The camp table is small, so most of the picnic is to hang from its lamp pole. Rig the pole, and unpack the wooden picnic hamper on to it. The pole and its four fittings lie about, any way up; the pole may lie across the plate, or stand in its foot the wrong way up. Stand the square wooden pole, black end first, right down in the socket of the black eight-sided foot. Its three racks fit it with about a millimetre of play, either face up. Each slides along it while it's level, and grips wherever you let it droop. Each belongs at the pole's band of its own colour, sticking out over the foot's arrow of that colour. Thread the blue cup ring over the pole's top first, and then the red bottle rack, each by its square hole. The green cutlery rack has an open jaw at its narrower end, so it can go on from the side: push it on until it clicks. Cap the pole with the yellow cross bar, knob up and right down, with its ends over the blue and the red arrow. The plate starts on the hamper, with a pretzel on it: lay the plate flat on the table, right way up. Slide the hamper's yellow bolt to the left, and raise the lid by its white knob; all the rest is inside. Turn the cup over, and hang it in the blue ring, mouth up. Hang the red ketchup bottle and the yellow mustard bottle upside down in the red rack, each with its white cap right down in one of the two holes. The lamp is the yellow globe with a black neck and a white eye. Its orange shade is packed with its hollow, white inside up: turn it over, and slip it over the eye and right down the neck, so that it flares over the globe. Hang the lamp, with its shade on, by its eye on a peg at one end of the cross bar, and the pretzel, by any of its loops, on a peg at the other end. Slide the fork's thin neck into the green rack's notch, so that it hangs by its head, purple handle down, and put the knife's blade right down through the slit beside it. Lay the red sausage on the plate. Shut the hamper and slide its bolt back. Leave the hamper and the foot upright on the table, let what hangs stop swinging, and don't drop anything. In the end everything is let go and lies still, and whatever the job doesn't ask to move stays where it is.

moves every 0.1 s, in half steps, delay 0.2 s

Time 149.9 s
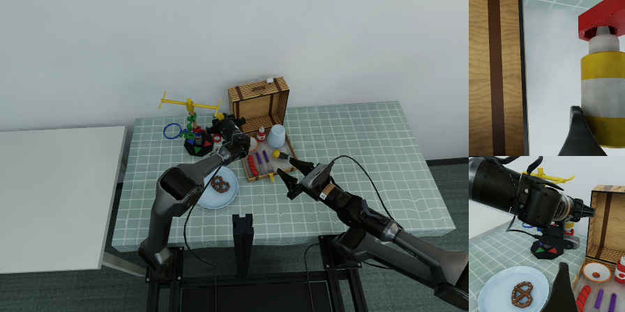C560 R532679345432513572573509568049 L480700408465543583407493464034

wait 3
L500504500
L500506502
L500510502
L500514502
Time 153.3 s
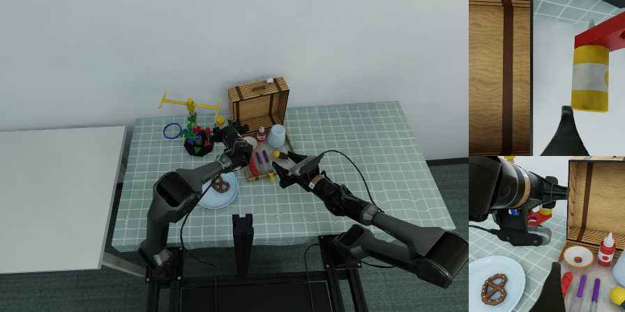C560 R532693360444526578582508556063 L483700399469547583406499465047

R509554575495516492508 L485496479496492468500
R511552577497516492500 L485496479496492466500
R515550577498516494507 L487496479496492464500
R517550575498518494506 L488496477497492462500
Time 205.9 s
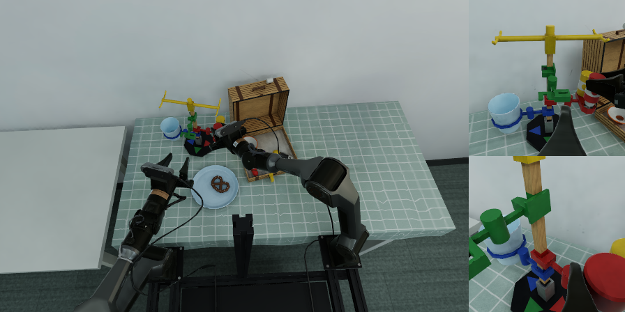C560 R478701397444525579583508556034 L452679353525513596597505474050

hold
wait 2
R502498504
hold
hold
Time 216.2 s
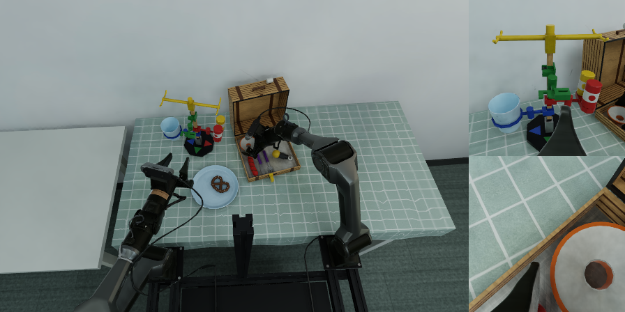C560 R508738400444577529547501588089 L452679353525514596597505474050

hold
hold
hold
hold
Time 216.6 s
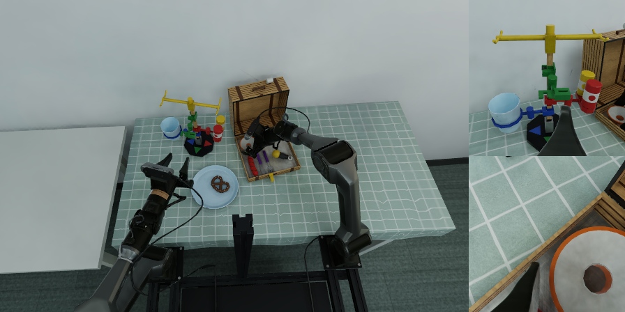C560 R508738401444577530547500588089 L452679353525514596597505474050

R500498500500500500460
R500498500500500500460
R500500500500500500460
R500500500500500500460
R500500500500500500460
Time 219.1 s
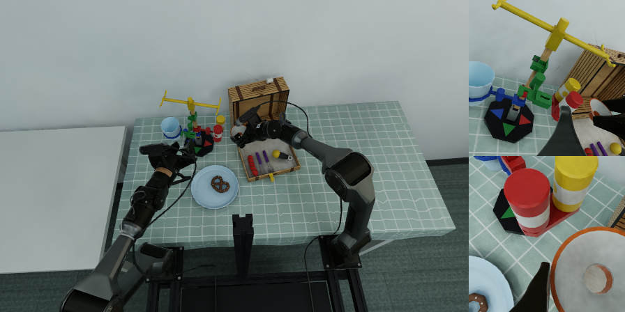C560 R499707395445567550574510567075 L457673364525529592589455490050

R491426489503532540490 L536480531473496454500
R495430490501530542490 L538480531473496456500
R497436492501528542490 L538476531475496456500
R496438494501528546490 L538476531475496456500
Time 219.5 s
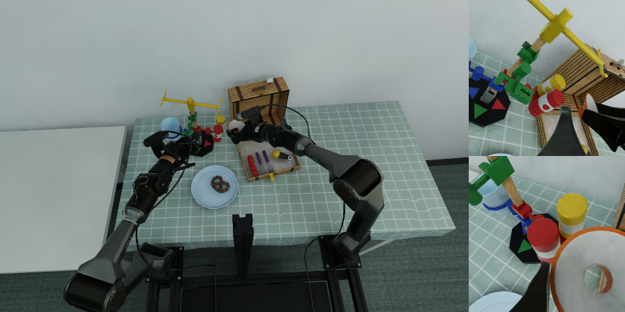C560 R496696392443556560581525553075 L462671369530537588576435501050

R500440498501524546490 L542476529473496454500
R500440498503520546490 L544476529473496454500
R502440502503516548490 L544474529473496454496
R504442502501514550490 L546472529473496454500
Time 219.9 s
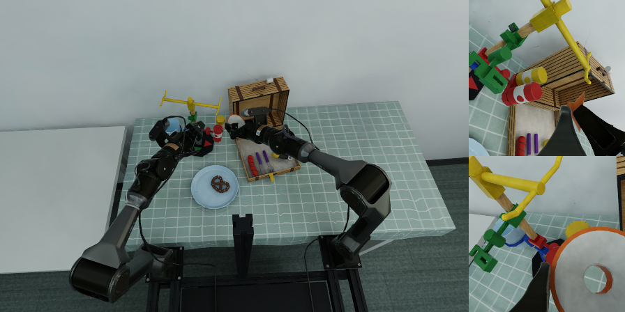C560 R495688392441543569580544541075 L467668374536541584558420514050

R502442502500510552490 L548470529473498456500
R502442502503506550490 L550468527473498454500
R506440504500506552490 L550466527473500454500
R510440507501504550490 L550466527473500454500
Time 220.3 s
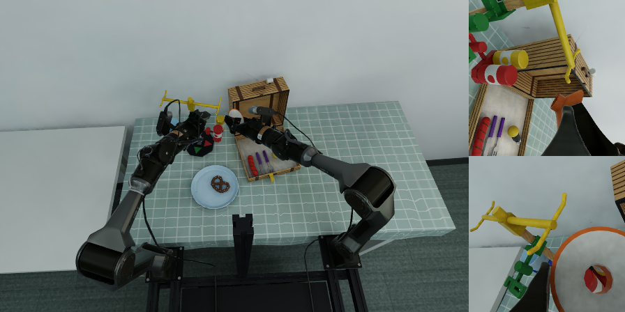C560 R495680392437527573567566534075 L474664379543543579537411528047

R512442507499502550490 L550466525473500456500
R512442507497498550490 L550468525473502456500
R514444505494496552490 L547470521475502460500
R514444505494494552490 L543474519476502464500
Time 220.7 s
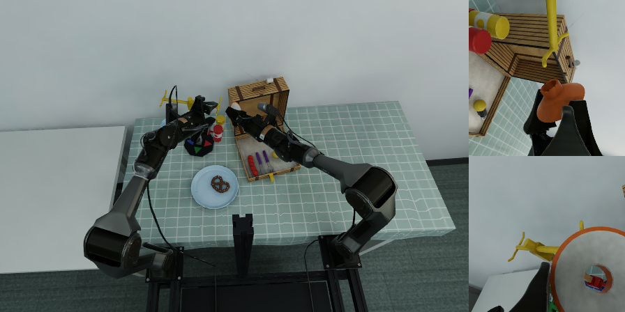C560 R495673393434511574548582530075 L481659383552543574515410542047

R512452503495492544490 L527482512486502477500
R510462503496492536490 L518490505493502487500
R508474503494494528490 L510494501496502494500
R506482502495494522490 L508494503
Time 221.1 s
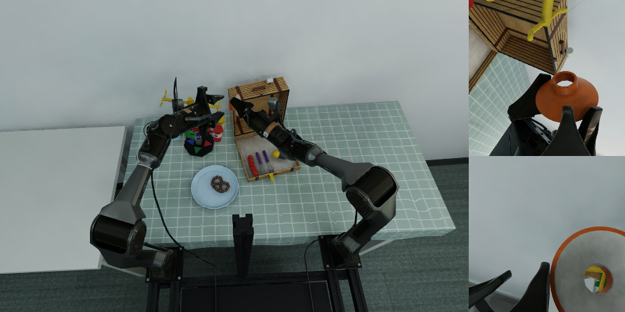C560 R497664394431497573524593527075 L486657385558542570503414550047

R506486502495494520490 L508494503
R508486503497494520490 L506494502
R506486502497494520490 L504496500
R504494502497494512490 L504498500
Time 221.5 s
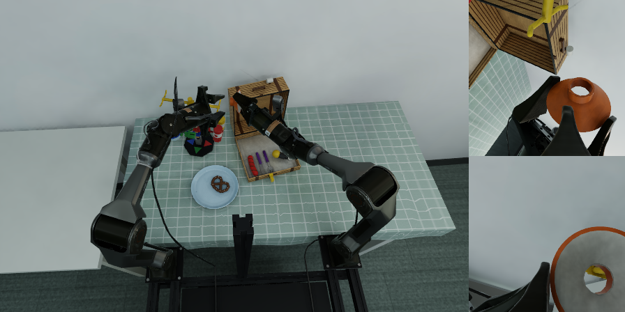C560 R497661394430490571511596525075 L486656385559542569502414551047

R504500502498496506490
R502504502
R502504502
R502504502
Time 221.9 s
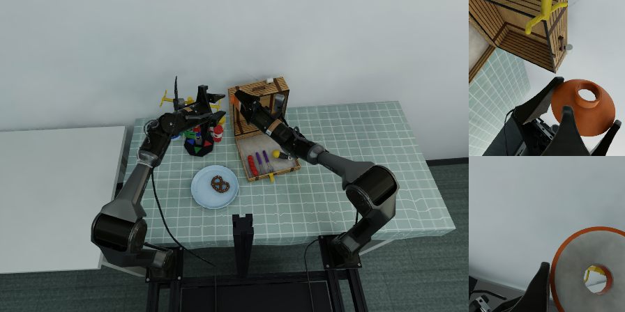C560 R498659394430487570505597523075 L486656386559542569501414551047

R502504502
R502504502
R500504502
hold
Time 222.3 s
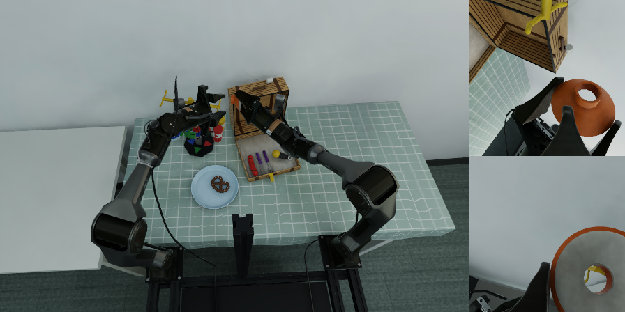C560 R498659394430487570505597523075 L486656386559542569501414551047

hold
hold
hold
L511506515
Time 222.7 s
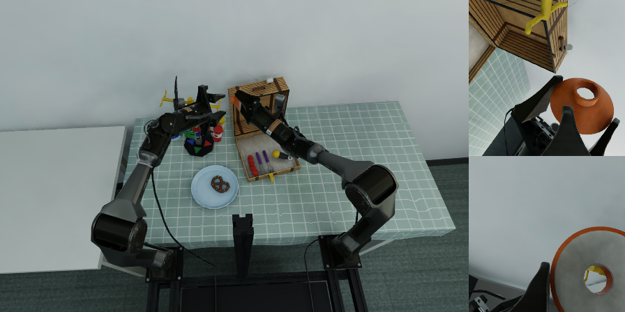C560 R498660394429487570505597523075 L486656386559542569501414551047

L520514525502500502500
L518514525
L516512527
L514508527
L514506525
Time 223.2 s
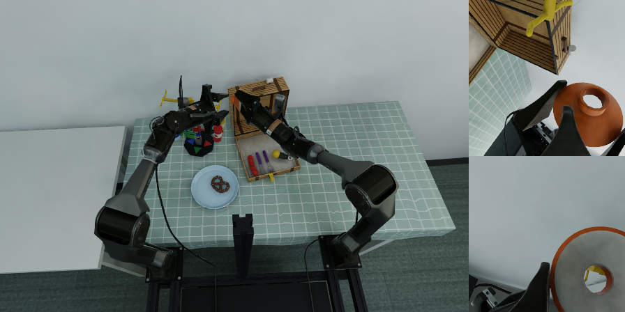C560 R498660394429487570505597523075 L489659389559543568502415552047

L511504519
L509502517
L507502517
L507502517
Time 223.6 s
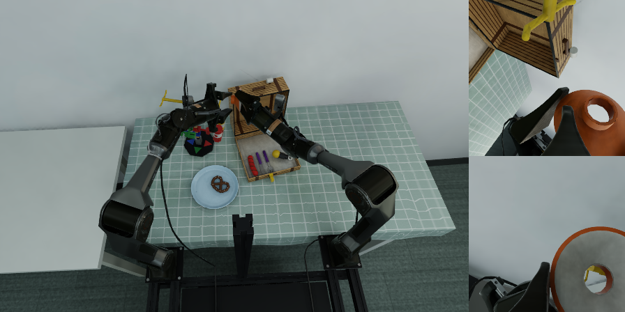C560 R498660394429487570505597523075 L492661392559543568502415552047

L509504517
L509504517
L505500512
L499498508
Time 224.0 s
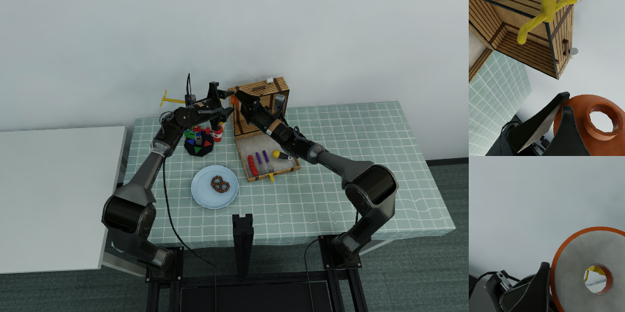C560 R498660394429487570505597523075 L494662394559543568502415552047

L498496506
L498496504
L498496504
L498496504
L498498504
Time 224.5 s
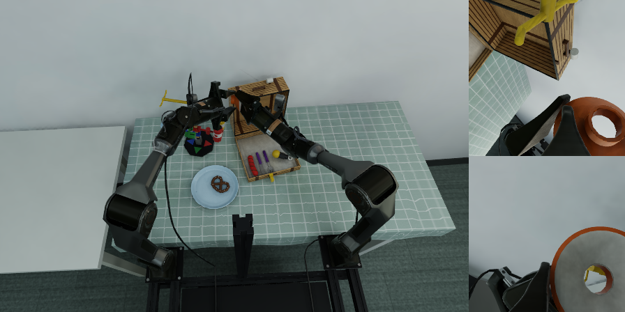C560 R498660394429487570505597523075 L494662395559543568502414552047

hold
L498500500500498500460
L500500500500498500460
L500500500500498500468
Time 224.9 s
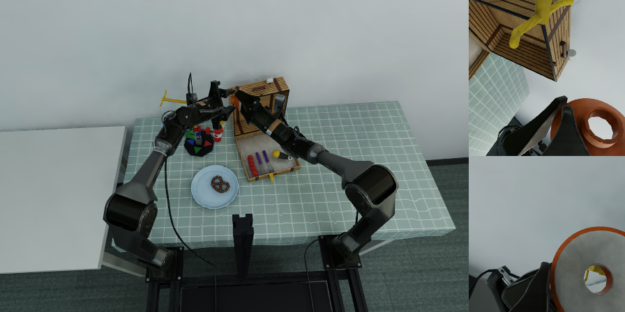C560 R498660394429487570505597523075 L494662395559542569502414551032

L500500500500500500473
L500500500500500500473
L498500500500500500473
L500500500
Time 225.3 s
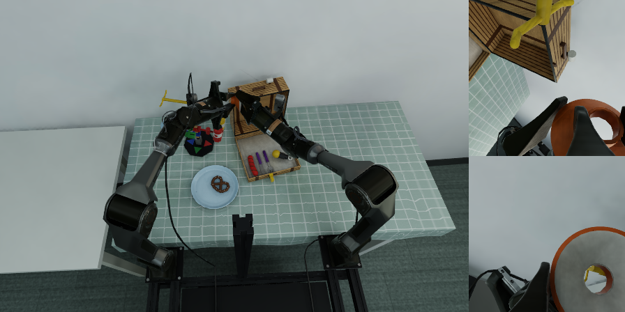C560 R498660394429487570505597523075 L494662395558542570502414551028

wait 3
R500500500500500500517
R500500500500500500517
R500500500500500500514
hold
hold
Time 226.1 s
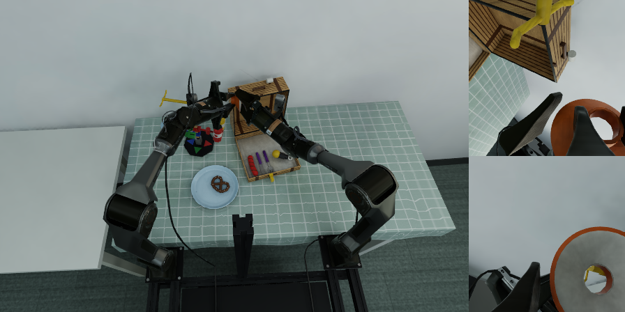C560 R498660394429487570505597523090 L494662395558542570502414551028

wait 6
R519504481 L498502494503504508490
R539508463 L497504488507508517490
R551512457502504494500 L495508482512514527490
R553506461507506490500 L496510474516520535490
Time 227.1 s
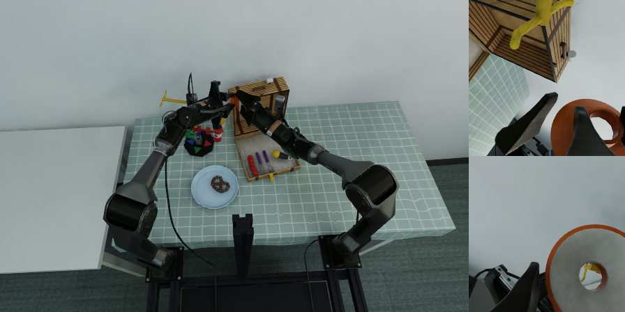C560 R500662392429489570506597522090 L494662395558543570504413550028

R543512483509510481500 L498512468517524539490
R534518500510512475500 L498514464517526543490
R531528512508514464500 L500516464517526543490
R535540520507518456500 L498518464519526543490
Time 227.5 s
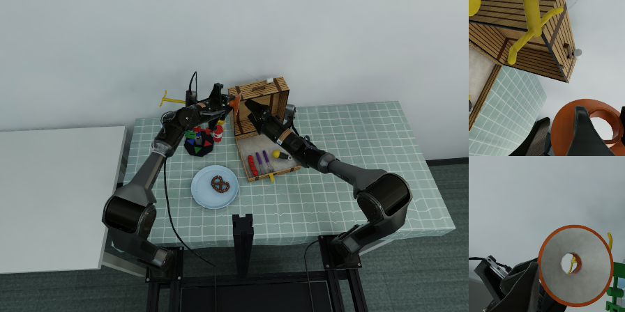C560 R507665389431492572515596524090 L493663392557547568526412539028

R539546523507518452496 L500516464519526541490
R540550525508518448500 L500514464519526541490
R542550525505516450493 L502512464519528539490
R544550525504516448495 L502512464519528539490
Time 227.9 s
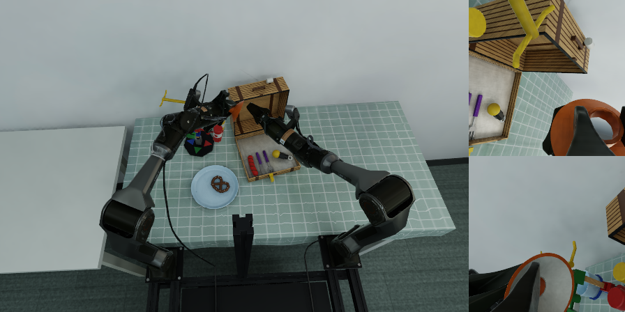C560 R512673392437506577540588526087 L493664388555552566549416524028

R545550523501514450493 L504512464520530537490
R543550523502512448495 L509514462520532537490
R541548521499508450493 L510514465520532537490
R539548521500504448495 L514514465520534535490
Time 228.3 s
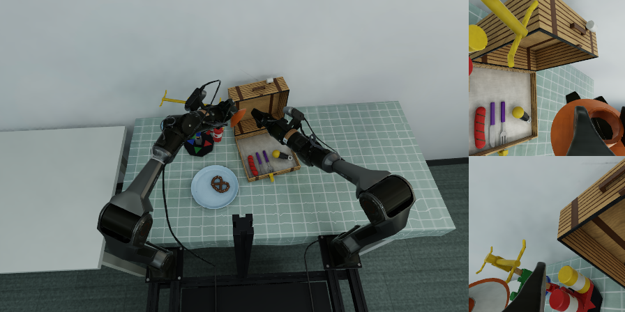C560 R518682395446521581565572524078 L494665384555555563567426506028

R535554516496500448494 L516516469520534535490
R531558514494498447500 L516518471518534535490
R529560510492496447493 L514520473518534535490
R528558506491492449495 L512520475518532535490
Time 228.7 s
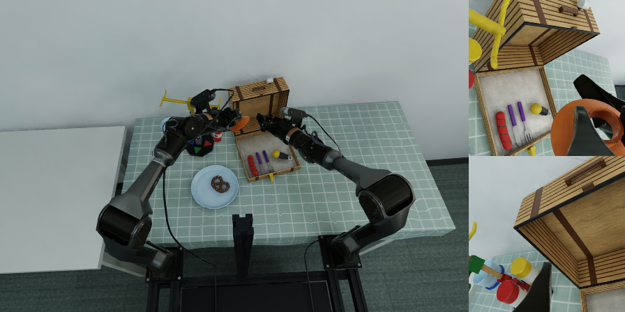C560 R524690398454536581583551524071 L497666380556558559578440484028

R526556502491490449493 L507518478518528533490
R524554498491486451495 L505516480516526529490
R522554494491482449494 L503512486509516521490
R522552494491480449500 L501508490503510510490
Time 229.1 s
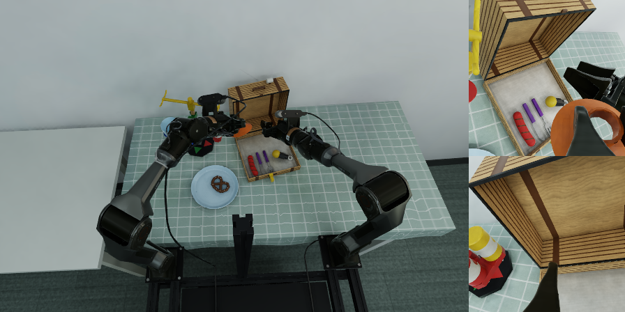C560 R528699398461551577592528528062 L498668377555561556583457466028

R521550491491478451493 L499506492500504506490
R519548489489476453495 L498504494
R517546487489474457493 L500504494
R517544487489474457495 L498504494
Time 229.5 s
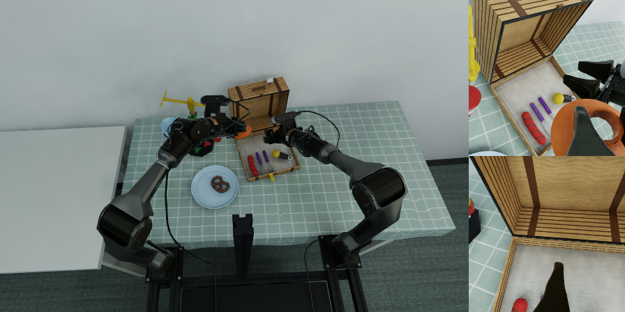C560 R531708396467563570592504539054 L498669376555563555584461462028

R515542487489472459500 L500502496
R515542485487472459500
R513540485487468459500
R511538483487466461500
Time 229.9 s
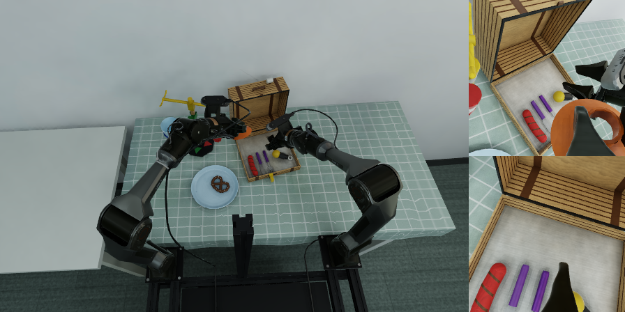C560 R533715394472574561583486554050 L498669376555564555584461462028

R509536481486464463500
R509534479484464465500
R510534477482464467500
R508532474482466469500
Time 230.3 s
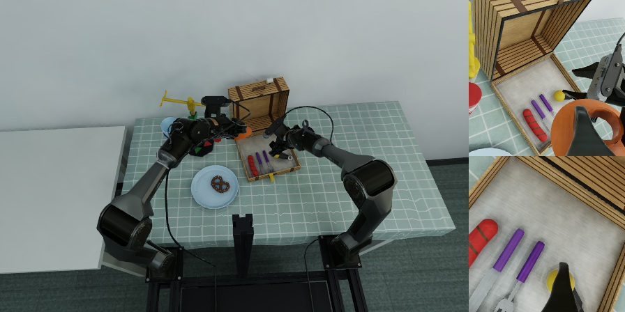C560 R535720392478583552566474570049 L498669376554564555584461461028

R505522480487476479500
R503516480487478483500
R503514482489480485500
R501514482487478485500
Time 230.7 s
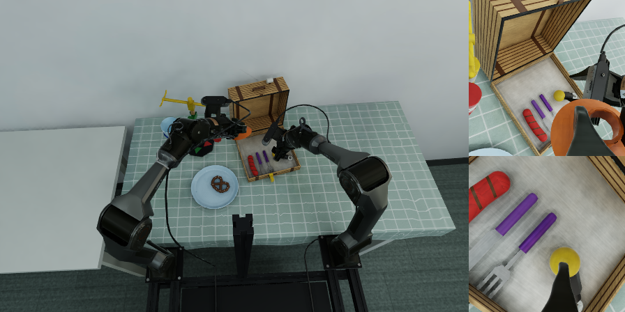C560 R537724390482589543550471581049 L498669376554564555584461461028

R501512482489484487500
R501512482489484487500
R501512480489482487500
R501512482489482487500
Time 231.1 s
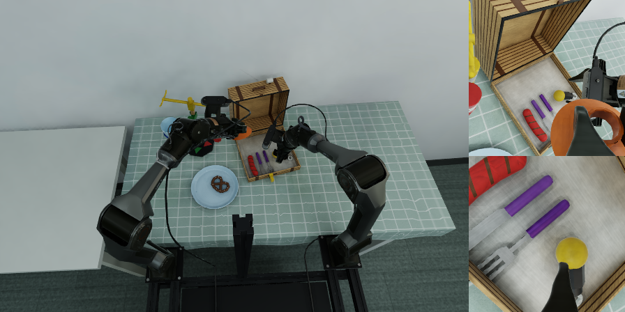C560 R538726388485592537540472587049 L498669376554564555584461461028

R499508486491488491500
R499504490492494495500
R499500492
R497500492
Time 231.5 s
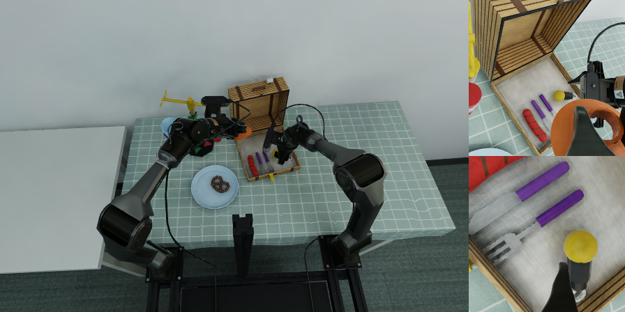C560 R539728387487594533531473591049 L498669376554564555584461461028

R497500492
R497500492
R496500494
R498500496
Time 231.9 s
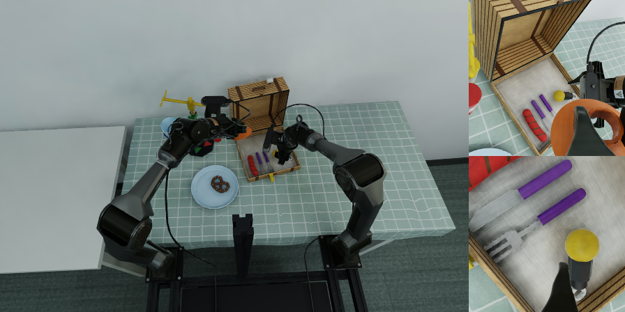C560 R539728386487594531531474591049 L498669376554564555584461461028

hold
hold
hold
hold
